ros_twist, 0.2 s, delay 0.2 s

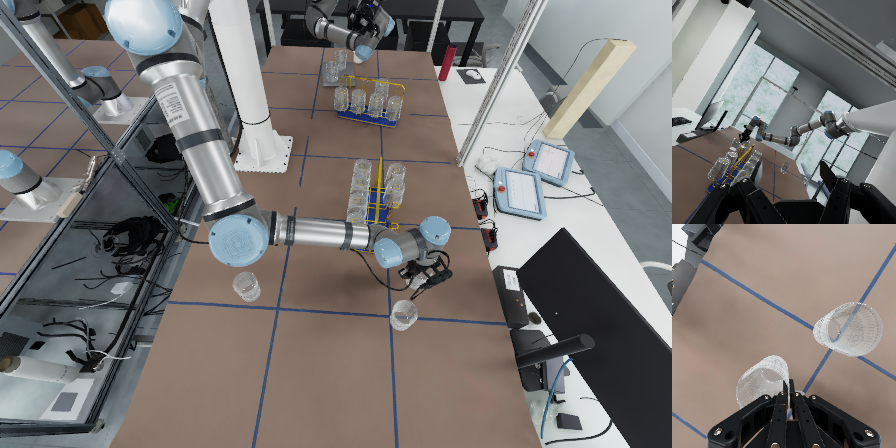R 659 -697 95, 5 2 -100, -87 -49 -5, 5. L 456 174 520, -7 -100 3, -86 7 50, 88. Camera 403 -1122 1004, -2 57 -82, 100 5 1

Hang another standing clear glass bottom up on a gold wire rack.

right_twist: {linear: {x: -0.002, y: 0.002, z: 0.058}, angular: {x: 0.00, y: 0.00, z: 0.00}}
right_gripper: {position: 0.000}
left_twist: {linear: {x: 0.000, y: 0.000, z: 0.000}, angular: {x: 0.00, y: 0.00, z: 0.00}}
left_gripper: {position: 0.088}
